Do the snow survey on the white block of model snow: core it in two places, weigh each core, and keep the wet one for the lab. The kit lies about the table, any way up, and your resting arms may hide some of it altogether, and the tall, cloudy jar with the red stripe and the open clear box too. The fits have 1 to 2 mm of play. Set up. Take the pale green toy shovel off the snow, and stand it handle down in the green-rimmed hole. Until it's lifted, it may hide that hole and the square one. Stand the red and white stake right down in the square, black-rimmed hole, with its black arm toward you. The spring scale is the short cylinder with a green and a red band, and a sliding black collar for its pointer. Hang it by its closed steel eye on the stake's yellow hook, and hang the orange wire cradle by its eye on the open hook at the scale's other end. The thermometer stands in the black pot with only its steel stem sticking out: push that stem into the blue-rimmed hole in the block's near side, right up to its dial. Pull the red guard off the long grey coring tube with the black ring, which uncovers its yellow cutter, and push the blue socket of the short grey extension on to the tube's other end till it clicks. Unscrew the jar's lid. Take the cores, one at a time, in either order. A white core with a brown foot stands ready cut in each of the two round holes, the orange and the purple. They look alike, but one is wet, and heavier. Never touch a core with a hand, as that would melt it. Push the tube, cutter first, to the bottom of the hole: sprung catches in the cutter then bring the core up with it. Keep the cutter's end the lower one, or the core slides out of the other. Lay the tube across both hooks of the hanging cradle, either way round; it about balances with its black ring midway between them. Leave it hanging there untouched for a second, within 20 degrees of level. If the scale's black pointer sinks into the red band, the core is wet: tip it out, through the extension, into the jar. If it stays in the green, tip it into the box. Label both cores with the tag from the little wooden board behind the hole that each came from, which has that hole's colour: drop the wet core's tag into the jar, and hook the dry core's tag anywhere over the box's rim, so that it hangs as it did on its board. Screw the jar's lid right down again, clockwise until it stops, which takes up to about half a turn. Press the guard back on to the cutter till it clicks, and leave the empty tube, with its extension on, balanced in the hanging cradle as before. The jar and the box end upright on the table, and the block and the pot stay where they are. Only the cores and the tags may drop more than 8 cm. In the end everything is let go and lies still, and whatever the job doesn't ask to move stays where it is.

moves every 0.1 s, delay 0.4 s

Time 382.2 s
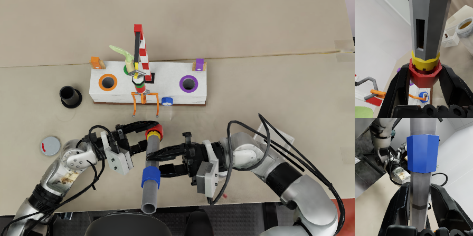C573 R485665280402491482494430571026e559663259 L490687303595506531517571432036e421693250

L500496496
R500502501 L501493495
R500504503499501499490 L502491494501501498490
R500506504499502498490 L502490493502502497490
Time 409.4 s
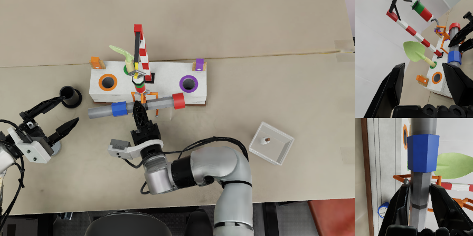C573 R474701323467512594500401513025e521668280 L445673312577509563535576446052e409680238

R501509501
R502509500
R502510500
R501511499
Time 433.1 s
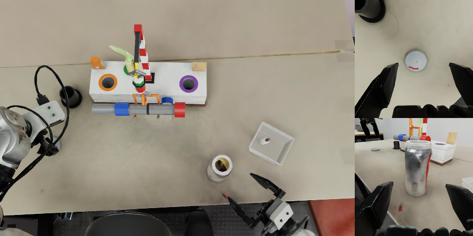C573 R535712277429506570570501571073e546690210 L422712304516598508557497418072e410664258

R497502498e505496500 L493506501497493507500
R497502498 L491505502497492507500
R497502499 L491505502497492507500
R498502499 L493503502499495505500
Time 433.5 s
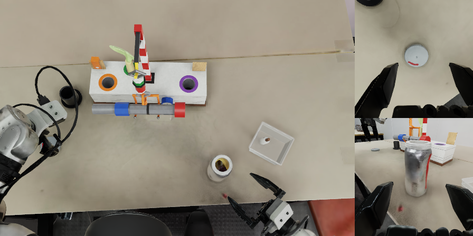C573 R535712277429506570570501571073e547689210 L420715303508600502564496423072e412664261

R499501499 L495500502500498504500
L496498503
R499501499 L496498503
R499501499 L496498503
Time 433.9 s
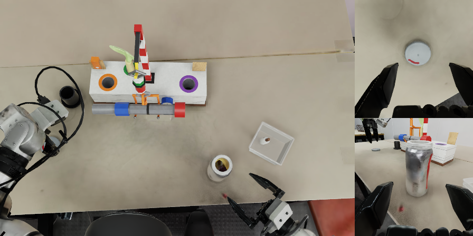C573 R535712277429506570570501571073e548688210 L418718303502600498570497429072e414664263

R499501499 L497498503
R499501499 L497498504
R499501499 L497498503
R499501499 L497498503
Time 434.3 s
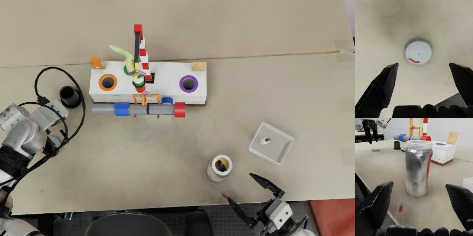C573 R535712277429506570570501571073e548688210 L418718302501600498571498429072e414665263

L498498503
L497498503
L497498503
L497498503
L496507504
L495517504502499502500
L496522504503499502500
L497521505503499502500
L499516505
L499514504
L498507503
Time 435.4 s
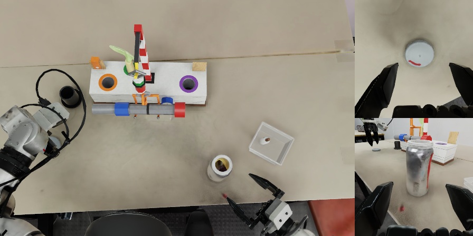C573 R535712277428506570570502572073e548688210 L417723302499600498571499430072e414667263

L499503502
L500500502501501500460
L500500502500501500460
L500499502500500500460
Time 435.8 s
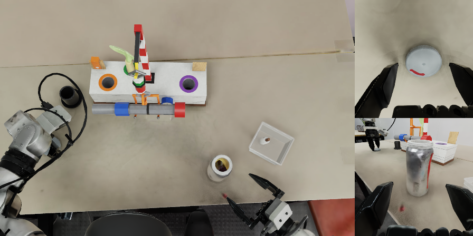C573 R535712277428506570570502572073e548688210 L416728303499600499572500431072e415671263

L499499501500500501460
L500499501500500501460
L501499502501501501460
L500491502
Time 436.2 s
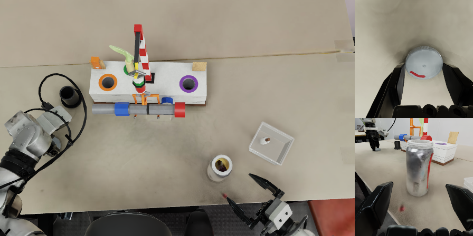C573 R535712277428506570570502572073e548688210 L416729303499600500572500430050e415671263

L501483502
L499477502
L499477501
L499485500
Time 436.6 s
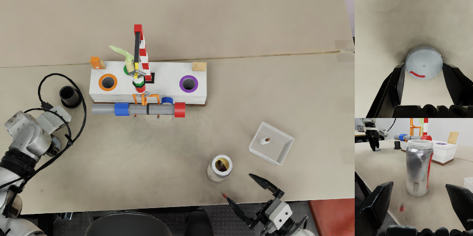C573 R535712277428506570570502572073e548688210 L416728303499600500572501430050e415670263

L499493500
L499498501
L498498502
L498498502
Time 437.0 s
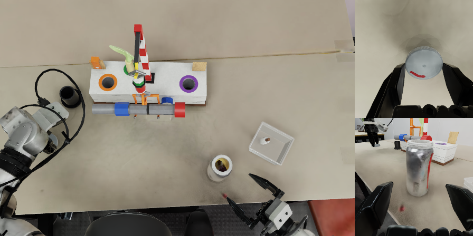C573 R535712277428506570570502572073e548688210 L416721303499600500572501430050e414667263

L498498502
L498498502
L498498502
L498498502
L498498502
L499498502
L499499501
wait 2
